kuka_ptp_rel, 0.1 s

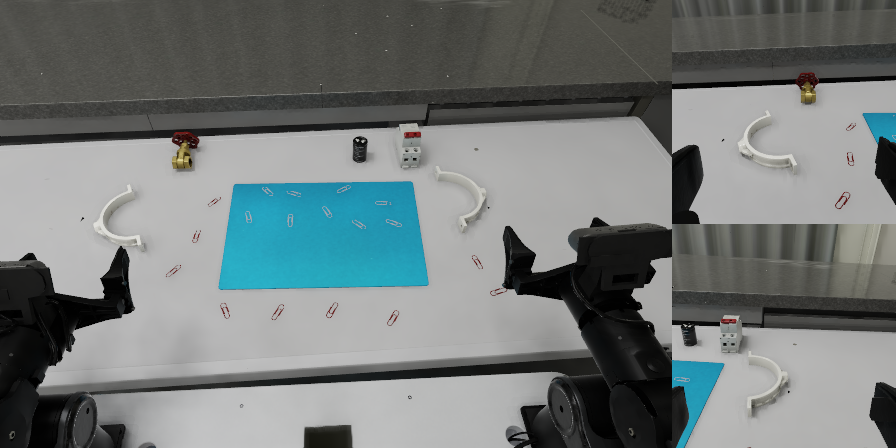R joints 2 0 1 -3 11 2, 184 -278 171, 98 3 -17, 3 -100 4, 100. L joints -1 0 0 -1 13 0, 181 295 150, 98 4 -19, 3 -100 -4, 100. Camera -148 -5 596, 64 -2 -76, -4 -100 0

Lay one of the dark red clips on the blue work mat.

R: PTP_REL {A1 0.14, A2 3.20, A3 -0.99, A4 0.34, A5 1.15, A6 -0.63}
R: GRIP(92.3)
